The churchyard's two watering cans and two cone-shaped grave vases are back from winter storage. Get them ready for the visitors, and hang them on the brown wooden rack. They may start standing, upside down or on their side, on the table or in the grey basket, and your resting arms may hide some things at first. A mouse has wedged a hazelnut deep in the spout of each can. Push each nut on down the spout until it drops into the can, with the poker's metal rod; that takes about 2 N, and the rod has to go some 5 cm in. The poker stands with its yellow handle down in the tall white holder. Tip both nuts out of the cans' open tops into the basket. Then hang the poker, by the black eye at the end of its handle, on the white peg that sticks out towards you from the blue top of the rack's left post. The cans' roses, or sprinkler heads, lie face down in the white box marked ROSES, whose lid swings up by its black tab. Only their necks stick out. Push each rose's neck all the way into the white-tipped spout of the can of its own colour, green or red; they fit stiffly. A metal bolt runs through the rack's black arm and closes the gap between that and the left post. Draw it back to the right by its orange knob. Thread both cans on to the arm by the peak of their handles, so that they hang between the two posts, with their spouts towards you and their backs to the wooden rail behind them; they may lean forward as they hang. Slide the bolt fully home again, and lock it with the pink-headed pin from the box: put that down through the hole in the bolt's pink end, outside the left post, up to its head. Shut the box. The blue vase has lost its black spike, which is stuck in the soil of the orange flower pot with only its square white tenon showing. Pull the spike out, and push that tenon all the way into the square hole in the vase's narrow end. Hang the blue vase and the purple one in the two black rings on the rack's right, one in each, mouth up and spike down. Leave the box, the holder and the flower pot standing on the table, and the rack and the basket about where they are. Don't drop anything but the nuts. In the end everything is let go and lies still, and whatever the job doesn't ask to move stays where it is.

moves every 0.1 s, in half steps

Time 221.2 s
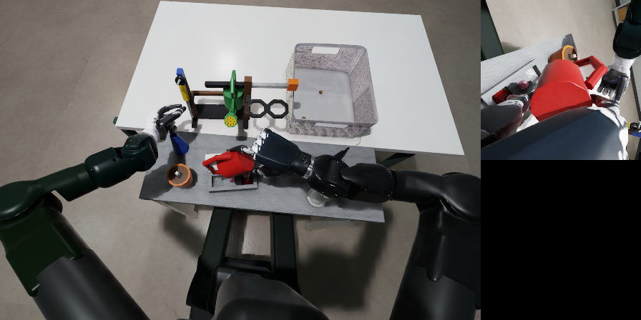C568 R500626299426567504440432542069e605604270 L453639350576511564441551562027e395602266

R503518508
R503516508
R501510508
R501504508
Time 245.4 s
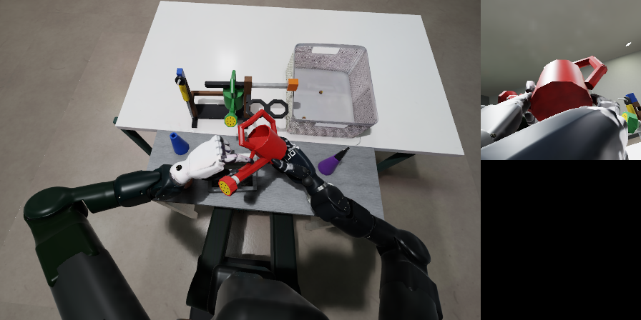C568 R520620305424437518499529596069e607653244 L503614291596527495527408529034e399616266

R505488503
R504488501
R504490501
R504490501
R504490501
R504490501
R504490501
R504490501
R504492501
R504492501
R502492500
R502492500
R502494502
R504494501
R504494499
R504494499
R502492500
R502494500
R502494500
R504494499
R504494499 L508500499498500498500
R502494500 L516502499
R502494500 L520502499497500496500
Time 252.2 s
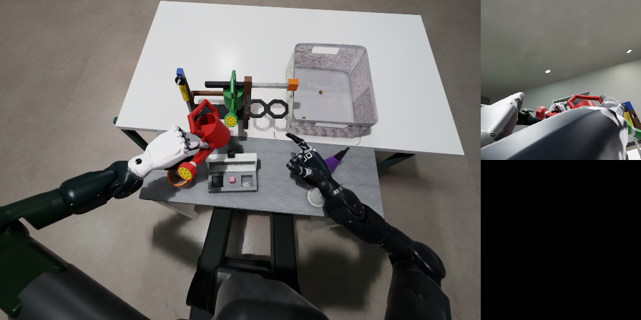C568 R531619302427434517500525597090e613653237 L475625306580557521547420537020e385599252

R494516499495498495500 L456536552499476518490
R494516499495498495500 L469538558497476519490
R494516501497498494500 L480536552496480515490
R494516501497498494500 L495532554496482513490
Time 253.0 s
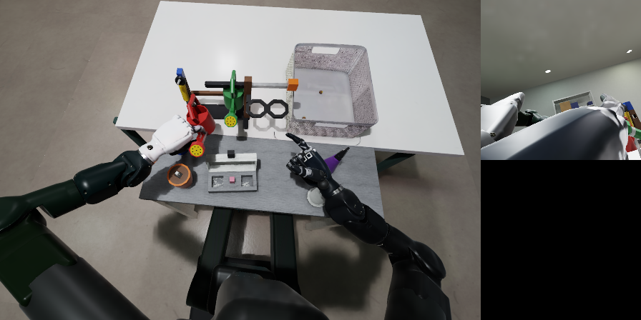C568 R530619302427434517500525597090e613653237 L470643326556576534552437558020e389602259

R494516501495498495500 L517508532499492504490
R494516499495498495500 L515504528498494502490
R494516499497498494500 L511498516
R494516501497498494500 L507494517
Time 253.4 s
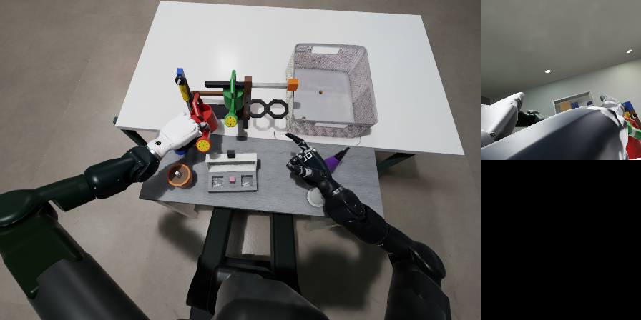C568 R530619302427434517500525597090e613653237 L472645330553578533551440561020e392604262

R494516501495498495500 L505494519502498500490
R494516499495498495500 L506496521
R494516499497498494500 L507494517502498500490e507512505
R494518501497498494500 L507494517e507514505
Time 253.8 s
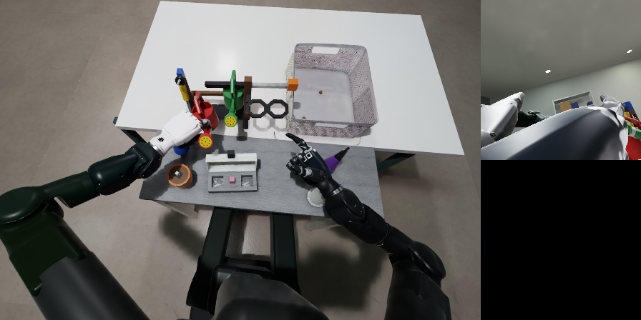C568 R530619302427434517500525597090e613653237 L473646332551579533551441562020e393605264

R494518501495498495500 L505492517502498500490
R494516499495498495500 L502496514
R494516499497498494500 L503492508
R494516501497498494500 L501490504
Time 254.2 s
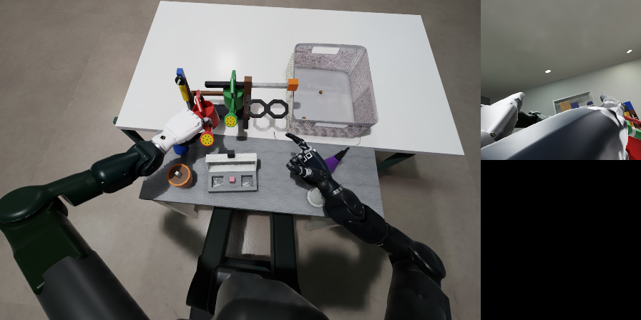C568 R530619302427434517500525597090e613653237 L473647334551580533551441563020e394607265

R494516501495498495500 L501490504
R494516499495498495500 L501490504
R494516499497498494500 L501490504
R494516501497498494500 L501488504
R494516501495498495500 L501488504
R494516501495498495500 L501490504
R494516499497498494500 L499490504
R494516501497498494500 L501490504
R494516501495498495500 L501490504
R494516499495498495500 L501490504
R494516499497498494500 L501490504
R494518501497498494500 L501490504
R494516501495498495500 L500490502
R494516501495498495500 L500494502
R494516499497498494500
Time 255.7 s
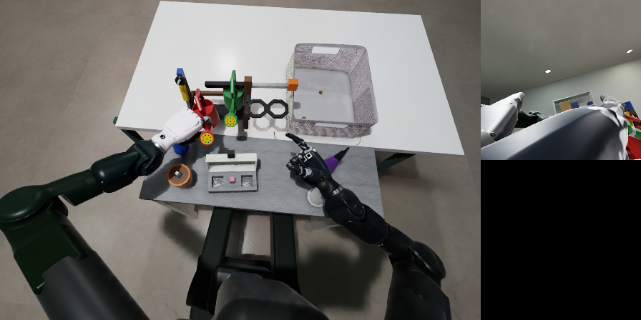C568 R530619302427434517500525597090e613653237 L473646335551579534550441563020e395607265

R494516501497498494500
R494516501495498495500
R494516501495498495500
R494516499497498494500
R494516501497498494500
R494516501495498495500
R494516501495498495500
R494516499497498494500
R494516499497498494500 L495500517
R494516501495498495500 L490500536500502502490
R494516501495498495500 L492500552
R494516499497498494500 L502500559
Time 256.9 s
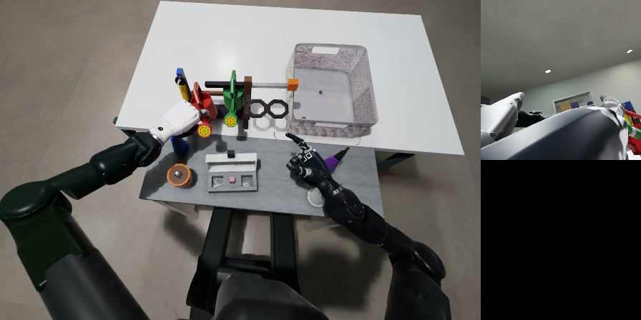C568 R530619302427434517500525597090e613653237 L471645342550579535551440561020e397607267

R494516501497498494500 L507502556
R494516501495498495500 L510504549
R494516501495498495500 L508504535
R494516499497498494500 L508504527497504505490
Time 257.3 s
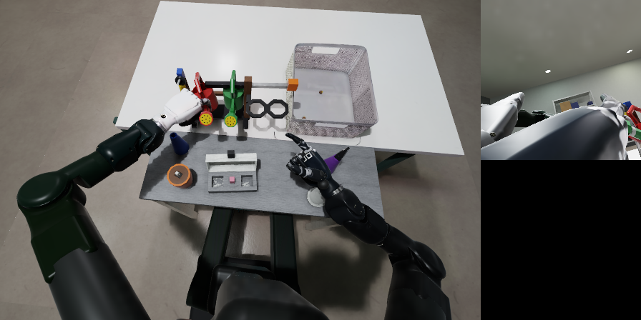C568 R530619302427434517500525597090e613653237 L472645350550579535551440561020e401608272

R494516501497498494500 L508504523497506507490
R494516501495498495500 L508502521499506504490
R494516501495498495500 L508502509497510509490
R494516499497498494500 L510506498496514513490
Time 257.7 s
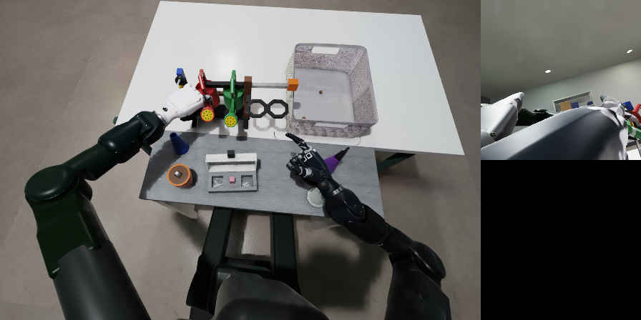C568 R530619302427434517500525597090e613653237 L473646354548582531558444559020e405607276

R494516499497498494500 L510502498498514514490
R494516501495498495500 L510500498498514512490
R494516501495498495500 L506504499498514511490
R494516501497498494500 L504508499499514508490
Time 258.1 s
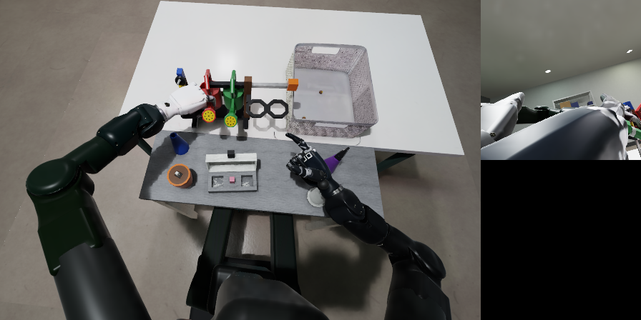C568 R530619302427434517500525597090e613653237 L474646353545585526567448553020e407604278

R494518501497498494500 L500514502501512504490
R494516501497498494500 L498514502502510500490
R494516501495498495500 L498512502
R494516501495498495500 L500506500
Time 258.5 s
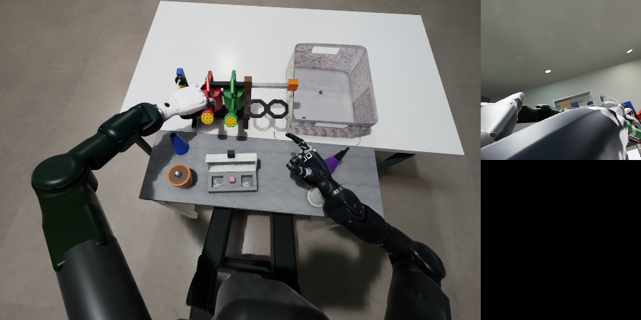C568 R530619302427434517500525597090e613653237 L474648354545586525571449548020e410603280

R494516499497498494500
R494516499497498494500
R494516501495498495500
R494516501495498495500
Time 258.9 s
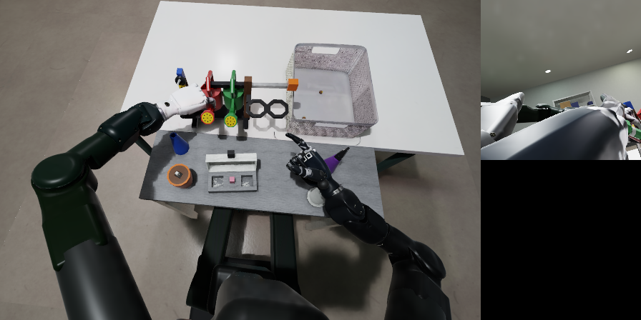C568 R530619302427434517500525597090e613653237 L474648354545586525571449548020e410603280

R494516501497498494500
R494516501497498494500
R494516499497498494500
R494516499495498495500
R494516501495498495500
R494516501497498494500
R494516501497498494500
R494516501495498495500
R494516501495498495500
R494516499497498494500
R494516499497498494500
R494516501495498495500
R494516501495498495500
R494516501497498494500
R494516501497498494500
R494516499495498495500
R494516499495498495500
R494516501497498494500
R494516501497498494500
R494516501495498495500 L500500500500500500538
R494516501495498495500 L500500500500500500538
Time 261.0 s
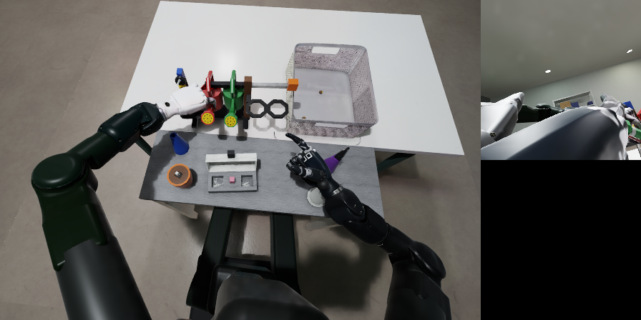C568 R530619302427434517499525597090e613653237 L474648354545586524571449548033e410603280

R494516499497498494500 L498500500500500500524
R494516499497498494500 L498502500500500500506
R494516501495498495500
R494516501495498495500
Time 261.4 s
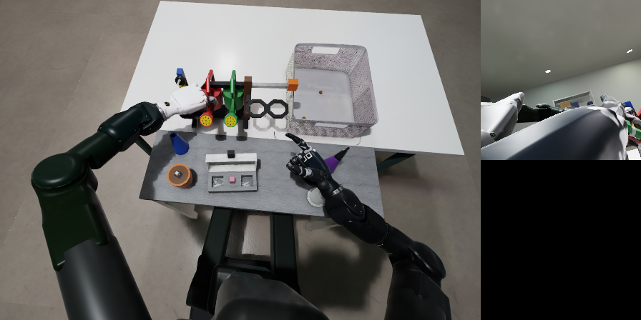C568 R530619302427434517499525597090e613653237 L474648354545586525571449548045e410603280

R494516501497498494500
R494516501497498494500 L496490490
R494516501495498495500 L493480483
R494516501495498495500 L484466478
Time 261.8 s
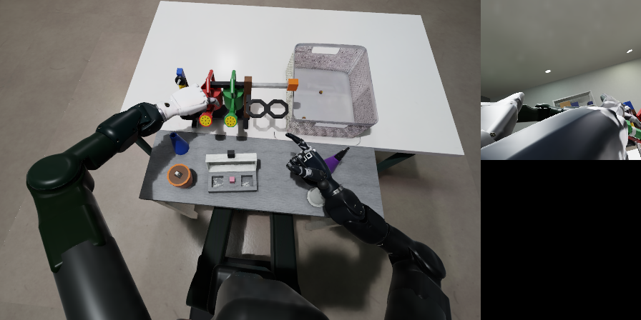C568 R530619302427434517499525597090e613653237 L475645351547585523571448547046e408601279

R494516499497498494500 L476458480
R494516499497498494500 L476454480
R494516501495498495500 L476454478e472452478
R499512518499498484500 L492472465504504510500e477454482
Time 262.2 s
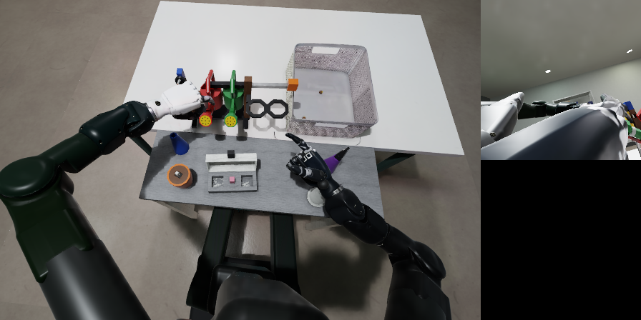C568 R530619302427434517499525597090e613653237 L472638347547585523571448548046e403595276

R506508536504498473500 L505488455507510519500
R515502552506498465460 L519502440508516523488
R520500560508500462460 L522508434508518525488
R516502550507500468473 L514508447505514519495
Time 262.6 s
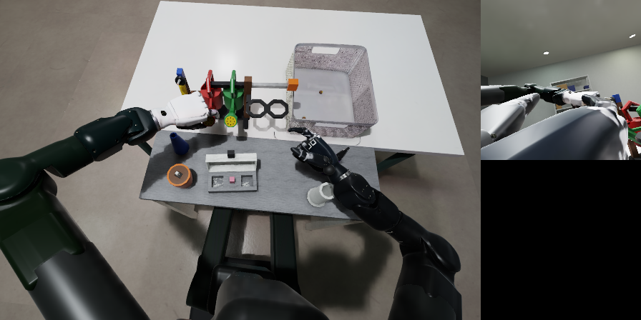C568 R532618310417447514502521598053e617644242 L476638336538590523581456538041e400589273

R516504548505500469495 L514510449505514519500
R516510550506500465500 L517516442508514523500
R516508548505502469500 L518514446505514519500
R518506550505502469500 L520518446505514519500
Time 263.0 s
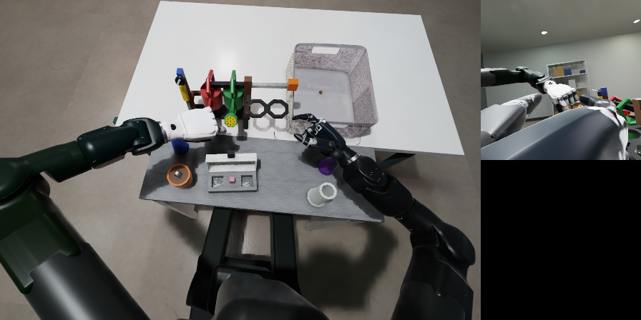C568 R535617320408463511506513599047e619634248 L481640325527593523591467526041e400587272

R517512552504500465500 L517524444508514523500
R518510550505502469500e507438527 L519522444507514519500
R520508547505502469500e505436528 L520524446505514519500
R523506551507500466500 L521530444506516521500
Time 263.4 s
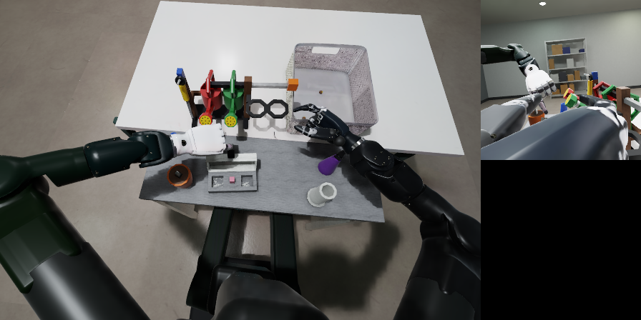C568 R537619328402482509507508599047e619625253 L484645314516595526596479516041e401585273

R523500551508502472500 L523528445505516519500
R523504553507502470500 L525530443505516517500
R521516553505502467500 L525536441507516519500
R518518550501504471500e486450527 L521534446505514517500
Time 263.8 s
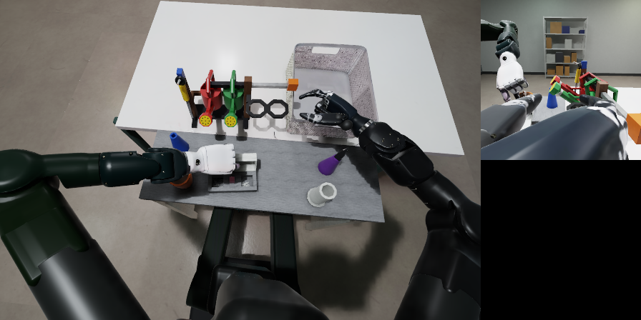C568 R541619336400497509509499600047e617618258 L488650305507595529599490507041e404586276

R517514554505502469500e479446532 L520536452503514516500
R520514562510500462500 L519540458505512515500
R524506573514502459500 L514546473504508512500
R522506573512500462500 L510550488501506506500
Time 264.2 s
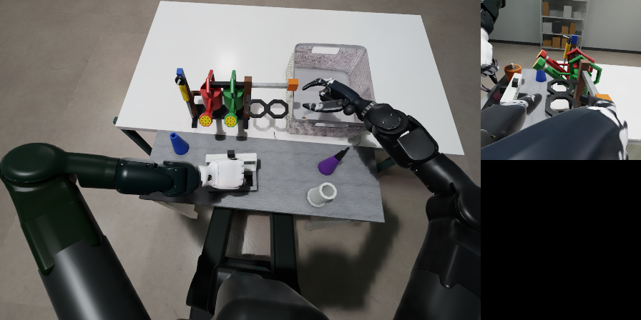C568 R547623349404524510508491599047e611608265 L492657298501595532600500497041e409590280

R517510568512500464500 L500536498
R514512562511500468500 L498520498
R507508541506500477500 L498506498e493516495
R504510536505502481500 L498504500e493514495
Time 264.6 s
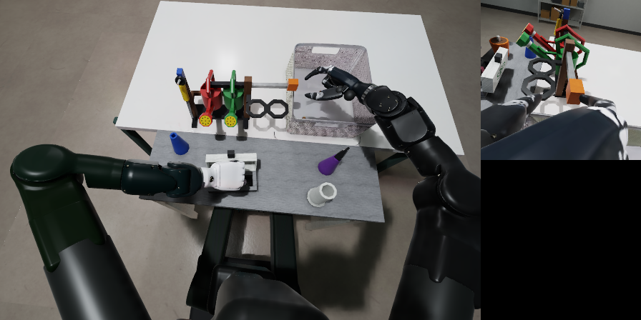C568 R550625359410542512506484598047e603603271 L492660298501595532600500497041e410593281

R505512532505500483500 L498504498
R505514528504500485500 L496504499
R501510516502500489500 L496504501
R493510509 L496504501
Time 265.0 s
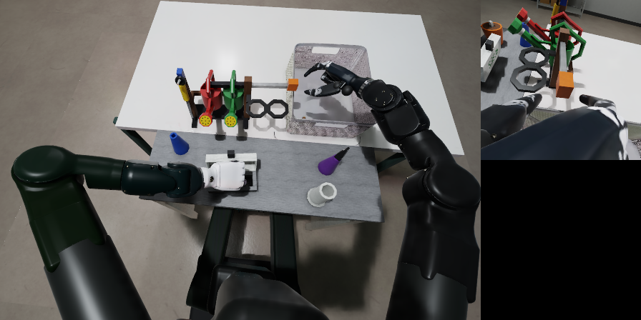C568 R550627363414549513504480598047e598603274 L492660298501595532600500497041e410594281

R491512508 L496504499
R491514508499500496500 L496504499
R491514508 L496504499
R491514508 L496504501
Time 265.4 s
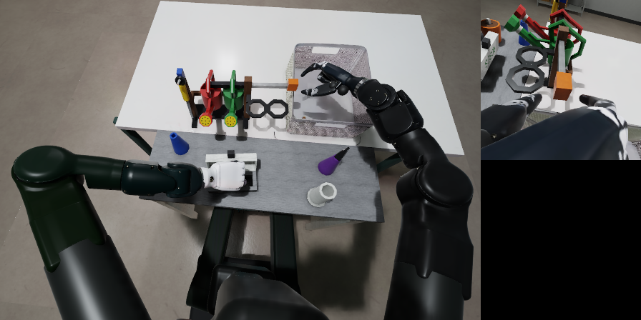C568 R548628364414550513504480598047e596603275 L492661298501595532600500497041e410594281

R491514508499502496500 L496504501
R494512503 L496502501
R500510502 L496502501
R507508503
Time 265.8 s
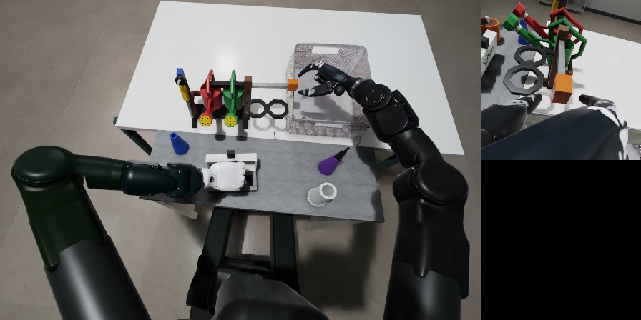C568 R546629364415550513503480598047e594604276 L492661297500595532600501497041e410594281

R507508503
R507508503
R507506503
R507506503
R507508503
R507508503
R507508503
R509508503
R509506503
R509506503
R509506503
R509508503
R509506503
R509506503
R509506503
R509506503
R509508503
R511508504
R511506502
R509506503
R509508503
R509508503
R511506502
R505512505500506498500
R499516508500506500500
R497520507498506500500
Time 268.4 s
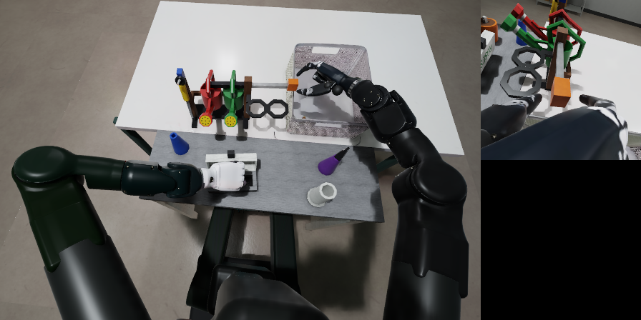C568 R545629365414550514503478597047e594604276 L492661297500595532600501497041e409594281

R495522505496506501500
R495522505496506499500
R495522505496504499500
R497520505496504499500
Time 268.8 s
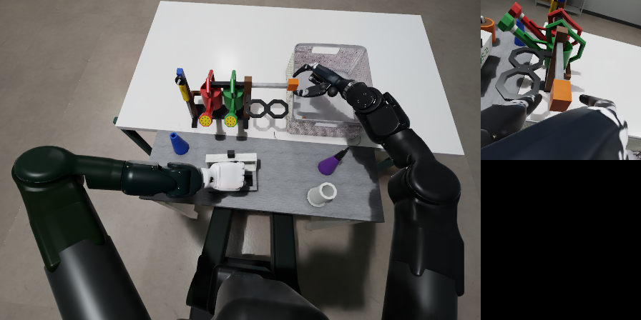C568 R542631365414549515504478597047e592605276 L492661297500595532600501497041e409594281

R501518504496504499460
R507514503496504499460
R511512504498506498485
R511512504497506496484
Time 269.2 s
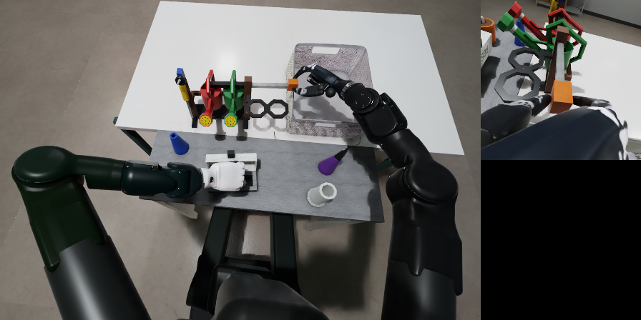C568 R541631365414549515504478597022e592606276 L492661297500595532600501497041e409594281

R511512504497506496484
R511510504496506499490
R513510506496506499490
R513510504495506497490
R511512504495504497490
R513512504496506499490
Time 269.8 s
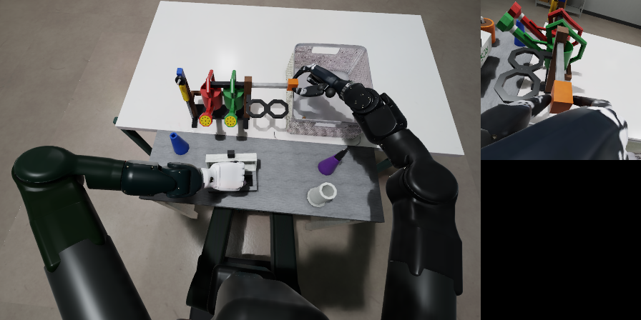C568 R541631365414549515504478597022e592606276 L492661297500595532600501497040e409594281

R511512504498506498490
R513510504498506498490
R513512504495504497490
R513512504495504497490
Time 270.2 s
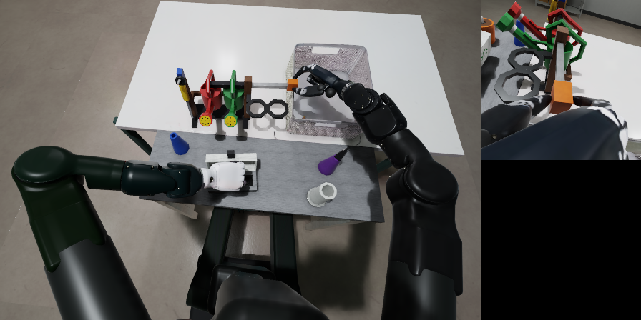C568 R541631365414549515504478597022e592606276 L492661297500595532600501497040e409594281

R511510504498504498490
R511510504498504498490
R511510504498504498490
R511510504495506497490
R511510504495506497490
R511510504
R513512504498506498490
R513512504498506498490
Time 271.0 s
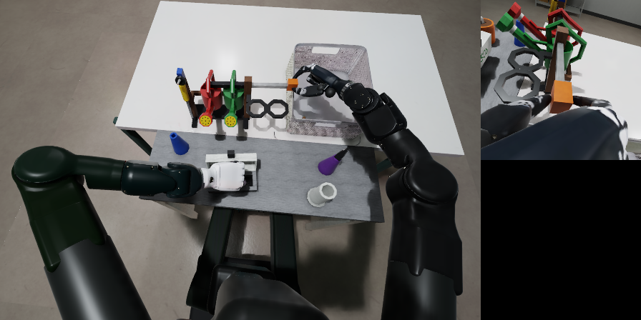C568 R541631365414549515504478597022e592606276 L492661297500595532600501497040e409594281

R511510504
R511510504
R511510504
R511508504
R509508503
R509510503
R509510505
R511510504
R490508504
R470506503
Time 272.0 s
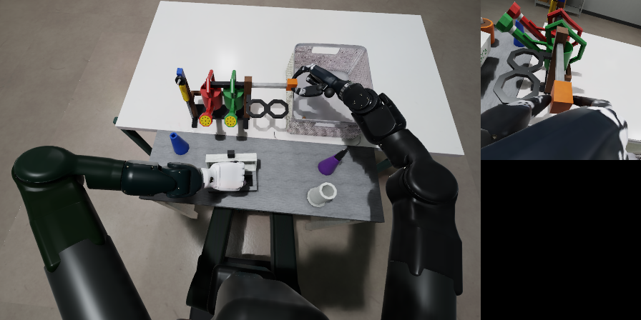C568 R540631365414549515505478597022e592606276 L492661297500595532600501497040e409594281

R448506505
R434504505
R430502503
R432502503
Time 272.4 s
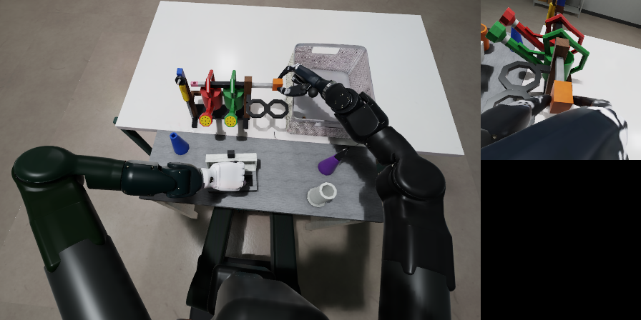C568 R528631366414549516506478597022e586605279 L492661297500595532600501497040e409594281

R456502503
R462502502
R464502502500500498490
R464502502
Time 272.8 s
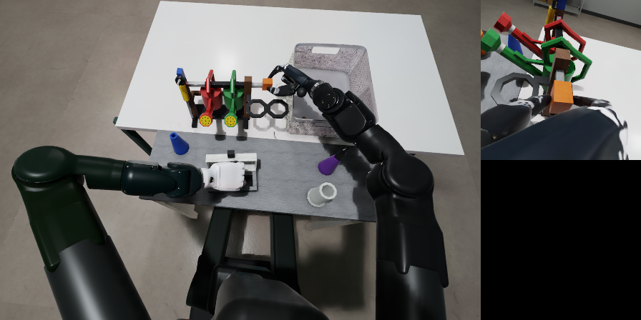C568 R521631366414549516506478597022e581605280 L492661297500595532600501497040e409594281

R468502501
R472500501
R476500500
R480500501
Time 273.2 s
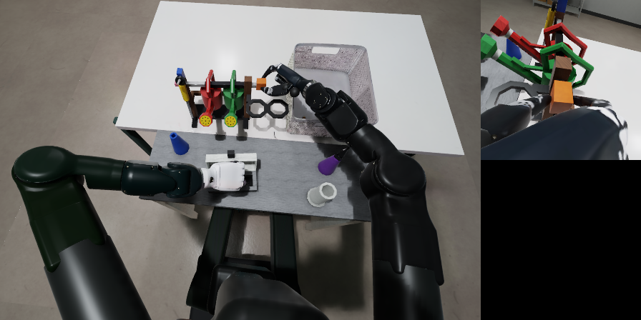C568 R517631366415549516506478597022e578605281 L492661297500595532600501497040e409594281

R482500501
R482500499
R482500499
R484500501
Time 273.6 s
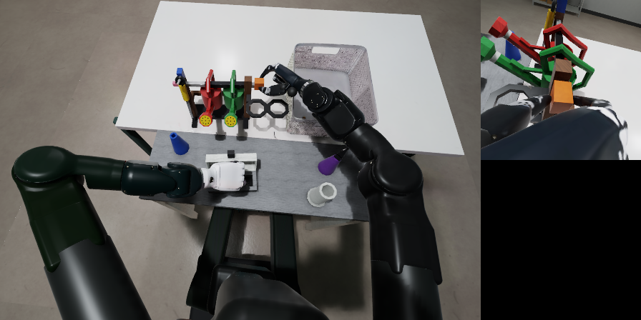C568 R515631366415550516506478597022e576605281 L492661297500595532600501497040e409594281

R484500501
R488500500
R488502498
R488502498
R488502498
R488502498
R488502498
R488502498
R488502498500500500528
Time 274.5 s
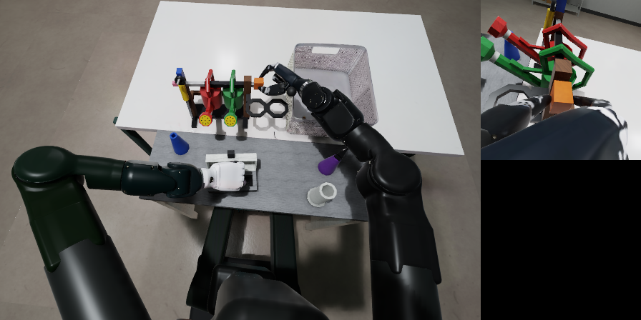C568 R515631367415550517506478597022e576605281 L492661297500595532600501497040e409594281

R488502498500500500528
R488502498500500500517
R495502497498500500505
hold
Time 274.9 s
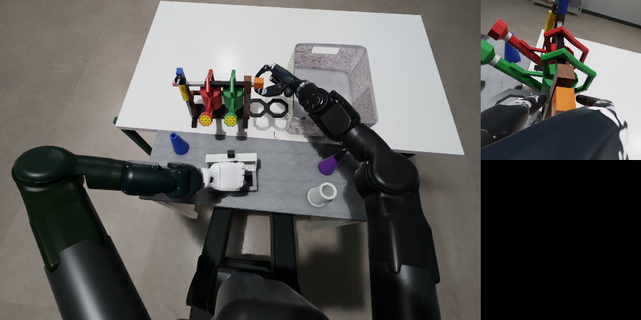C568 R512631366415550516506477597037e575605281 L492661297500595532600501497040e409594281

R502502502
R504502501
R511490502
R519476503
R525460502
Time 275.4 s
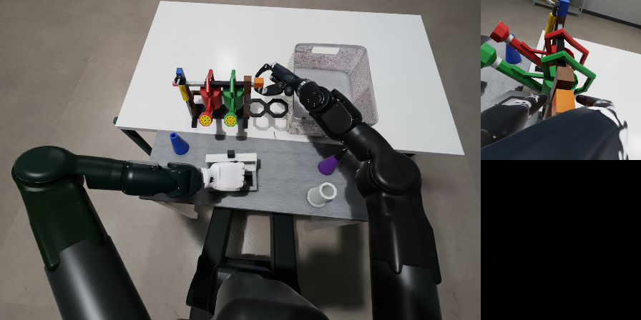C568 R513629366415550516505478597037e576604281 L492661297500595532600501497040e409594281

R533450503
R525464502
R517482503
R506498501
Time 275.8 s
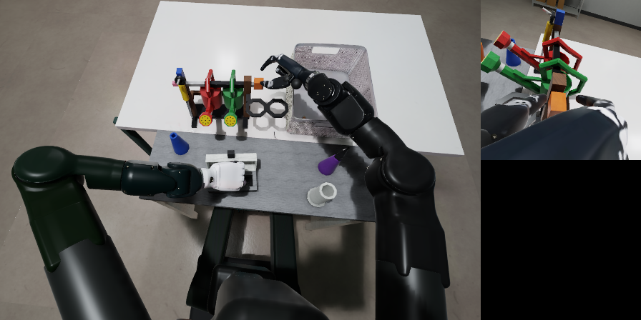C568 R516623366415550517506477597037e578600281 L492661297500595532600501497040e409594281

R504502499
R504502499
R504502499
R506502501
R506502501
R506502501
R506504501
R506502501
R504502499
R504502499
R506502501
R506502501
R506502501
R506502501
R506502501
R504502501
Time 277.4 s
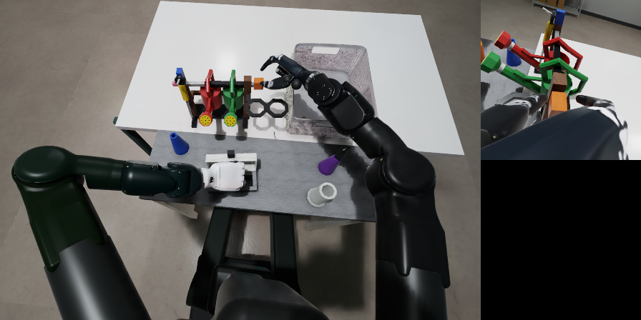C568 R516623366415550516505477597037e578600281 L492661297500595532600501497040e409594281

R504502501
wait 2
L502512502498500498500
L503520506
L503524506
L506520501
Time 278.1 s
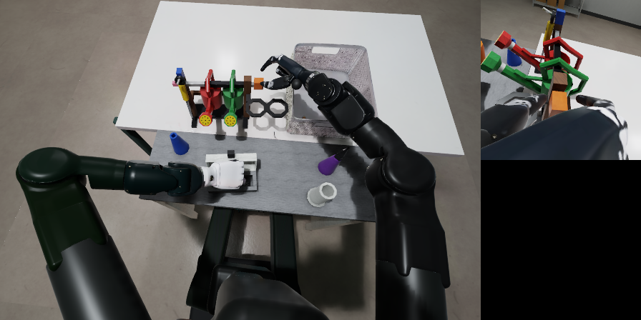C568 R516623366415550516506478597037e578600281 L492663299500595532600500498040e410596281

L504520499
L504518499
L504520497
L504518497
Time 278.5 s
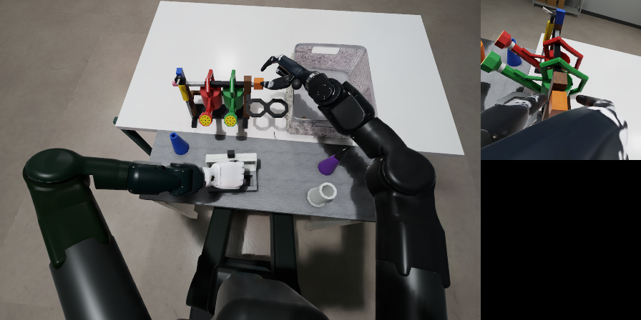C568 R516623366415550516506478597037e578600281 L492667300500595532600500498040e410598281

L504512497
L504506497498502498462
L504504497500502498462
L504502497500500500491
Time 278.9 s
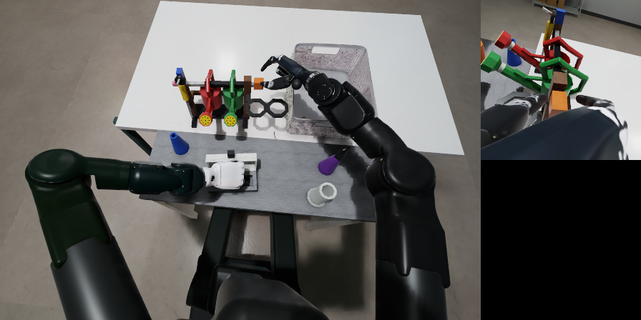C568 R516623366415550516506478597037e578600281 L492667300501595531600500498014e410598281

L503502495500500500491
L501504496498500500491
L502504498
L504502497
L504502497
L504502497
L504502497
L504502497
L504502497
L504502497
L504488497
L504476497
L502456498
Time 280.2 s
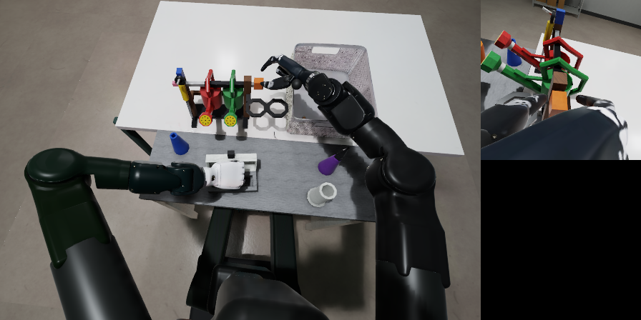C568 R516623366415550516506478597037e578600281 L492666300500595530600501499014e410597281

L502440500
L483430507504498497491
L464430516504494497491
L445440525504488497491
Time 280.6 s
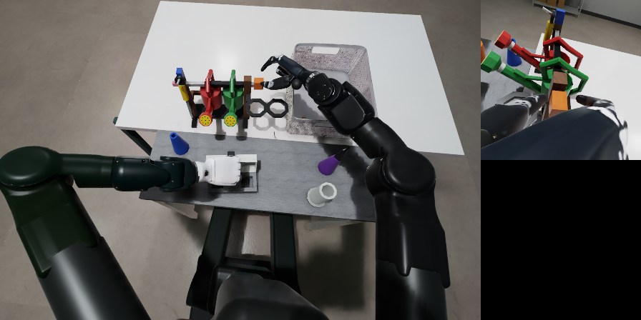C568 R516623366415550516506478597037e578600281 L488655300500596529600500501014e406589278

L438446530504484497491
L434452529502482498491
L455466522502488498491e466482463
L455466524504486497491e468484463
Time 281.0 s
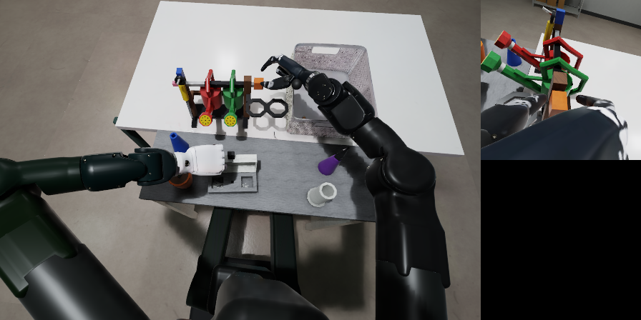C568 R516623366415550516506478597037e578600281 L479647304499595530599498510014e398583270

L447464525502482498491
L432460529500480498491
L453470524502486500491
L443456536504480497491
